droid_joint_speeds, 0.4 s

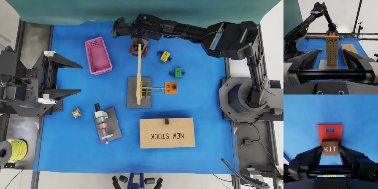R joints -27 40 -18 1 67 -13, 237 -10 18, 0 -2 -100, 97 -25 0, 37. L joints 1 -55 69 -1 -15 0, 4 179 291, 2 -100 -6, -100 -2 1, 65. Camera -132 -15 771, 19 0 -98, 2 -100 1

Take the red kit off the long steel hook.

[0.00, -0.01, 0.00, 0.00, 0.00, 0.01, 0.23, 0.00, 0.00, 0.00, 0.00, 0.00, 0.00, 0.00]
